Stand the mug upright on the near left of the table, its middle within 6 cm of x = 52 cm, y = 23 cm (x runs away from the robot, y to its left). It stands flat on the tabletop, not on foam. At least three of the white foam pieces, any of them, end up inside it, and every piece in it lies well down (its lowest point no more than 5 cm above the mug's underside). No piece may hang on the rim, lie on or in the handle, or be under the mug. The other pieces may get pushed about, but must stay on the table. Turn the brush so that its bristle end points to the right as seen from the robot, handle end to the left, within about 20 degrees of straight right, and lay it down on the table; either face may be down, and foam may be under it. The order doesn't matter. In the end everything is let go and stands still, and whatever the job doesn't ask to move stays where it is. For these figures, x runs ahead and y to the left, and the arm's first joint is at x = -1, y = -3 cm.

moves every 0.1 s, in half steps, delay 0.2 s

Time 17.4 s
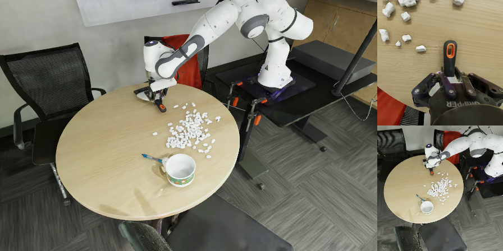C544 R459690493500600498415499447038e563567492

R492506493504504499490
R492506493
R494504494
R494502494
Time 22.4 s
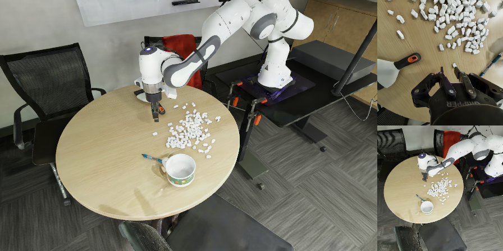C544 R464677442500600499520499402039e568568485

R479528476502470501500
R479528480502476501500
R480526485502478501500
R482524485502480501500
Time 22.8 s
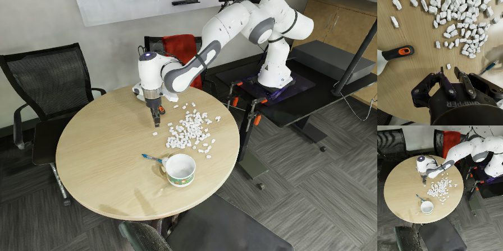C544 R463680438500600499532499405039e567573485

R483522488502480501500
R483522488500482500500
R484520490500484500500
R485516495500488500500
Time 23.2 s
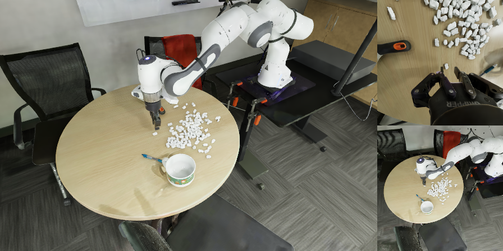C544 R463682436500600500538500408039e566576485

R483514501502490501500
R484512503502492501500
R486510504502494501500
R486510504503494499500
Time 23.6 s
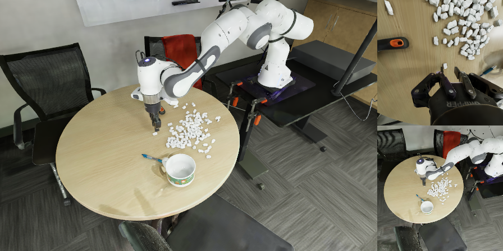C544 R463682435500600499541499409039e565578485

R487508502
R488504498
R491500495
R498498495
